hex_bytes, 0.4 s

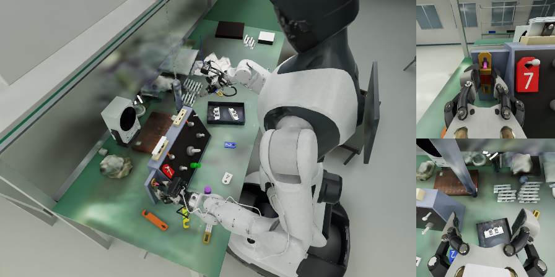R -27 787 952, -80 56 19, 25 3 97, 120. L -210 852 424, -93 -12 35, 35 0 94, 24. Camera 995, 0 79 62, 100 0 0

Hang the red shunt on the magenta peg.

8008008008008008000007B58077F7800800800FFF
